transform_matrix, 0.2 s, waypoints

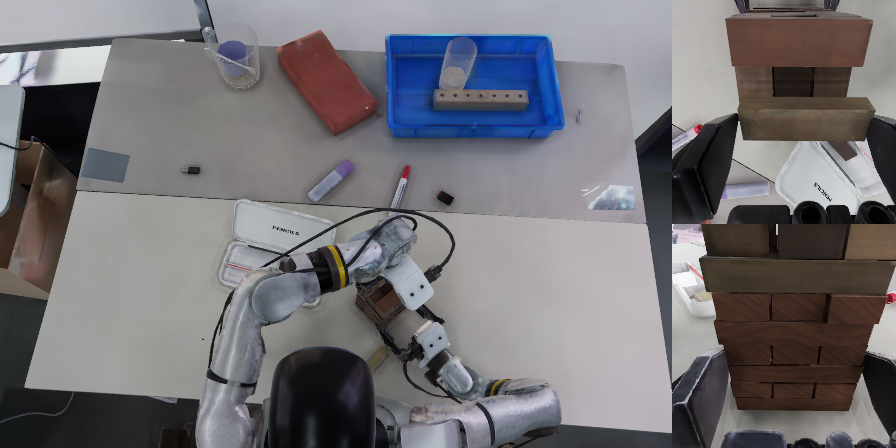R 227 -115 35, 75 64 -15, 65 -76 -2, 70. L 261 -81 157, -2 2 -100, -65 76 3, 69. Camera -16 -16 1086, 37 1 -93, 1 -100 0
right matrix: 0.125 0.647 0.752 0.227 0.087 -0.762 0.642 -0.115 0.988 -0.015 -0.151 0.035; gripper: 0.070
left matrix: -0.764 -0.645 -0.019 0.261 -0.645 0.763 0.024 -0.081 -0.001 0.031 -1.000 0.157; gripper: 0.069

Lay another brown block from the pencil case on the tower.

right matrix: 0.123 0.647 0.752 0.227 0.084 -0.762 0.642 -0.115 0.989 -0.016 -0.148 0.036; gripper: 0.057
left matrix: -0.764 -0.645 -0.014 0.261 -0.645 0.764 -0.004 -0.086 0.014 0.006 -1.000 0.158; gripper: 0.057
